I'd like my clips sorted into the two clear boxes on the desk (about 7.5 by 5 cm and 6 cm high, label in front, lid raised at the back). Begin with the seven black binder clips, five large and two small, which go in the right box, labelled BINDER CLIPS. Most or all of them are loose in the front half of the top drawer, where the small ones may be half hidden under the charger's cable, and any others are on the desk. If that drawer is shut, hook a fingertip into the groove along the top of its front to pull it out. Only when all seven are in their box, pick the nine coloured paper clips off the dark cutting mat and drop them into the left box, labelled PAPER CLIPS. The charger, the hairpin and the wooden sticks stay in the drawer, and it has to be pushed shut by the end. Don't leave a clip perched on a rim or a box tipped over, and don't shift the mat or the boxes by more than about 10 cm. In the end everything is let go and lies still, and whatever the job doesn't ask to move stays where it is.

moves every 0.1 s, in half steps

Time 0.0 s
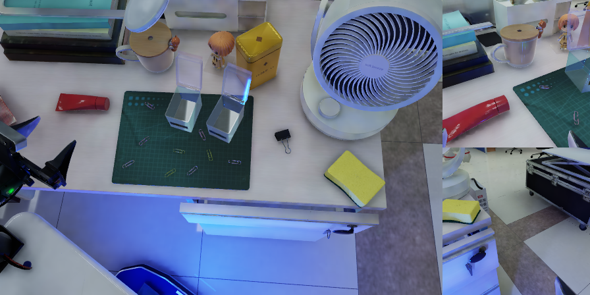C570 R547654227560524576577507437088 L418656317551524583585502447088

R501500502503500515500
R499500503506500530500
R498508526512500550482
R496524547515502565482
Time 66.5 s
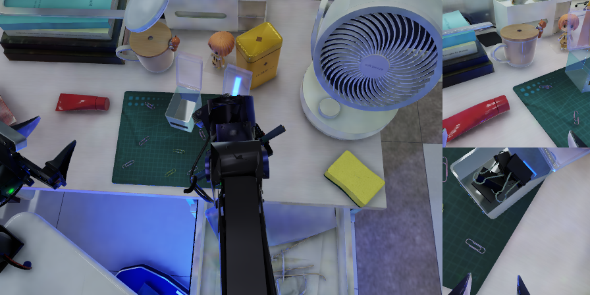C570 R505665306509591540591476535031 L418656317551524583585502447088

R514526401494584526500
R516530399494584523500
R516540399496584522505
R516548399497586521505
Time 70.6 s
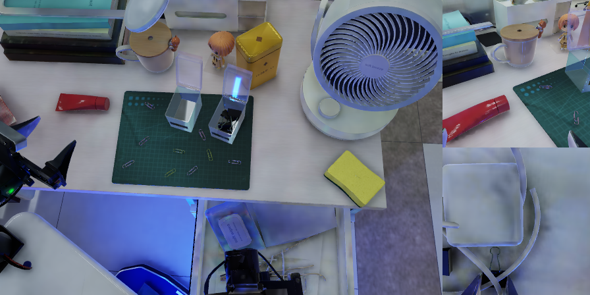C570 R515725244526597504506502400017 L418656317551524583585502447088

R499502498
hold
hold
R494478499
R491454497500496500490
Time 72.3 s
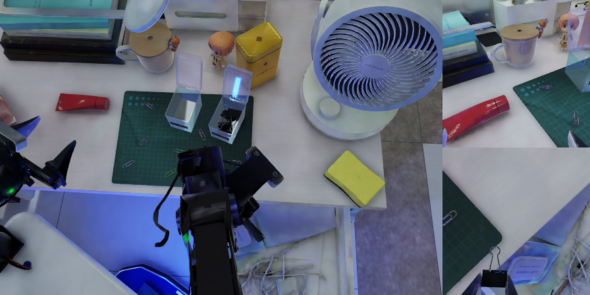C570 R502670292527590534566508425017 L418656317551524583585502447088

R472442626508462483490
R473448627508462483490
R475454623508462480490
R475458616508464480490
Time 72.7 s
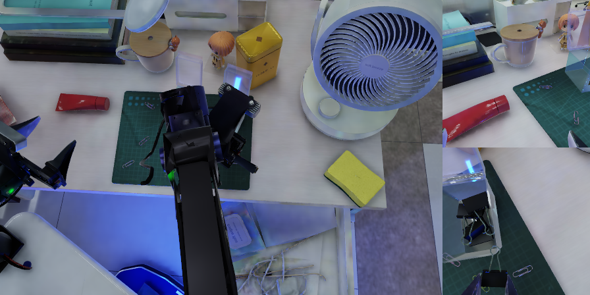C570 R497663317527586544582504443017 L418656317551524583585502447088

R484484576508470483490
R494508538507476485490
R498504518506486491490
R499490516508496497490
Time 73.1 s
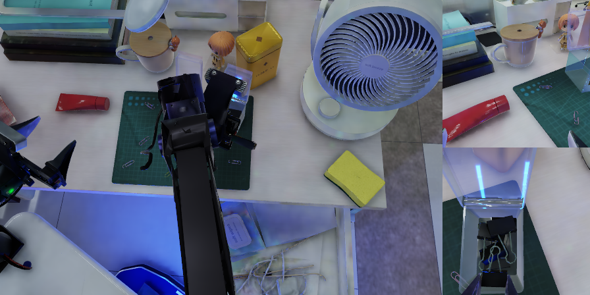C570 R496665324527584548589498455017 L418656317551524583585502447088

R498482511507500500490
R498482511507500500490
R498482511507500500490
R497482509507500500490
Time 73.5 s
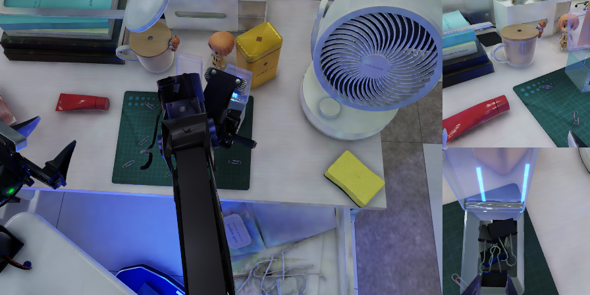C570 R496665324527583549589498455017 L418656317551524583585502447088

R497484507
R498488504
R499490503
R499490503
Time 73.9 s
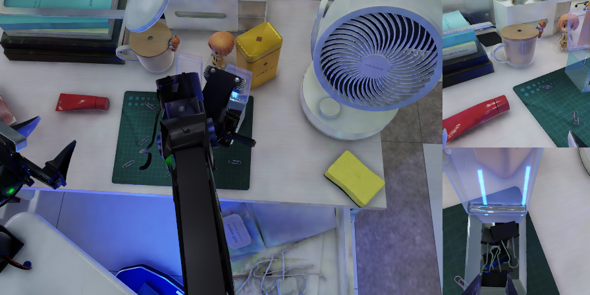C570 R496665325527582550589498455017 L418656317551524583585502447088

R501492502
R500496500
hold
hold
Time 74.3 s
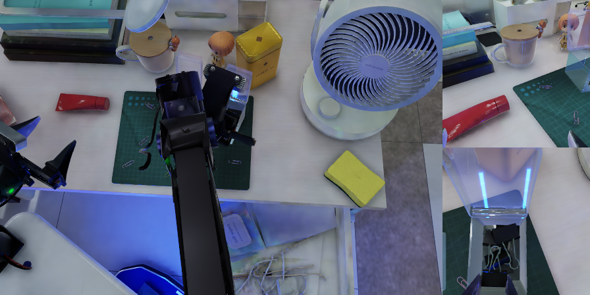C570 R496663325527582551589499455017 L418656317551524583585502447088

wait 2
R502518503
R503536505497498499490
R505544507
R505550507
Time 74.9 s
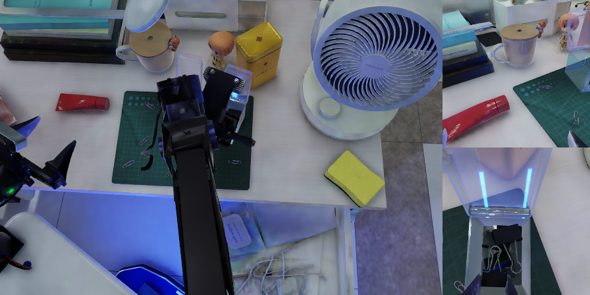C570 R496666326527582551590499456017 L418656317551524583585502447088

R503536505
R502520503
R501512502
R500512500
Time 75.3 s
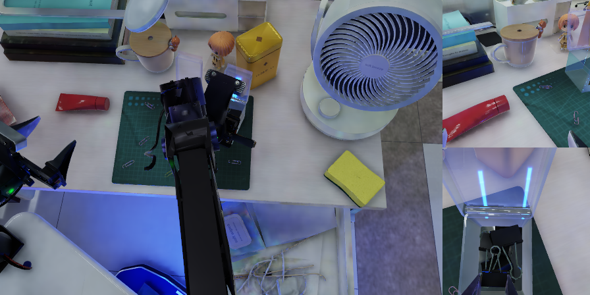C570 R496669326527582551590498456017 L418656317551524583585502447088

R500512500
R500512500
R500510500
R500504500
hold
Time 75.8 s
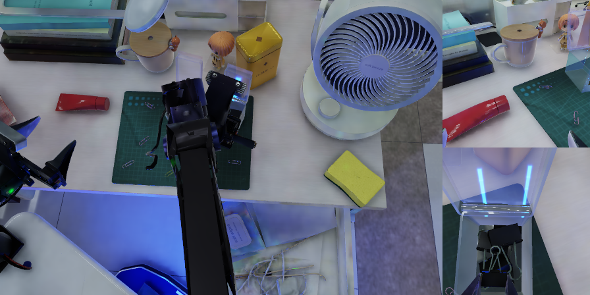C570 R496671326526582550590498456017 L418656317551524583585502447088

hold
hold
R499500498500500500514
R500500500500500500508
R500500500500500500505
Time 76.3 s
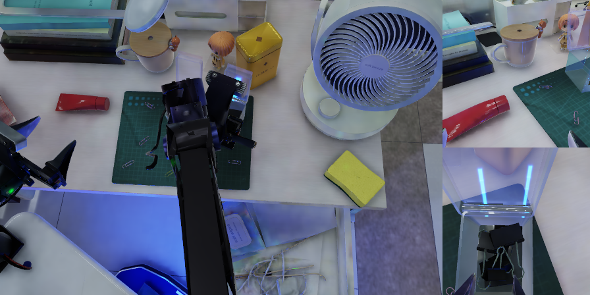C570 R496671326526582550590498456025 L418656317551524583585502447088

hold
R495476493496498501500
R493452486491494501500
R504460449477482501506
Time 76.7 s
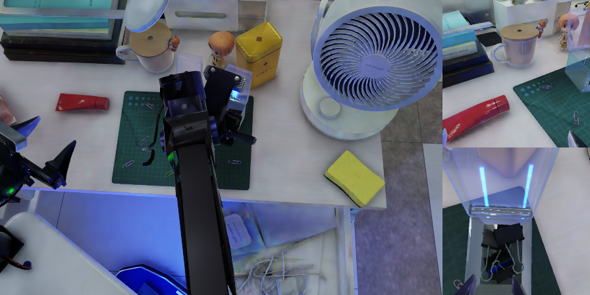C570 R495666325524584548591497459026 L418656317551524583585502447088

R518484413463470499506
R535512381461466500507
R544530366465466502500
R542542367472468505505
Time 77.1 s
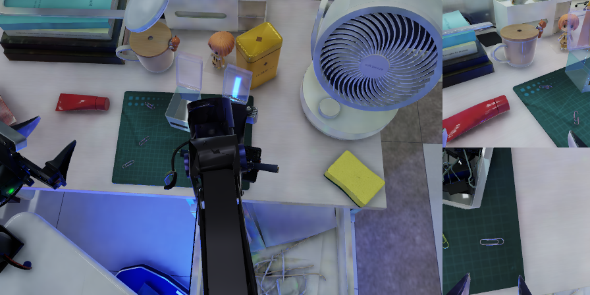C570 R502669301515594529597491479034 L418656317551524583585502447088

R538544375475468505500
R537552380477468506500
R537558380478468507500
R536566383480470509500
